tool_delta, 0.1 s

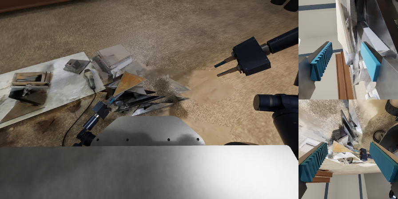R 377 397 370, -64 77 5, -8 0 -100, 58. L -286 683 337, 45 12 88, -14 99 -6, 39. Base. Camera 890, 1 90 44, 100 -1 0

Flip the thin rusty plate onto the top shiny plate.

R500500500500500500499 L500500489500500500499 B500500500
